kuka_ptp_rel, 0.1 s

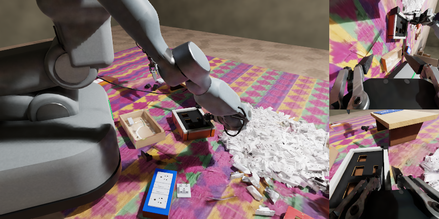R joints -23 82 -31 18 18 26 -55, 501 26 55, 7 82 -56, 100 -9 -1, 27. L joints -20 -30 122 -69 -114 25 51, 337 333 170, 1 -71 -70, -1 -70 71, 85. Camera -5 -793 663, 28 81 -51, 95 -32 0

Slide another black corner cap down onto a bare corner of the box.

R: PTP_REL {A1 -0.08, A2 -0.23, A3 0.04, A4 0.28, A5 0.05, A6 -0.11, A7 -0.01}
R: GRIP(27.9)
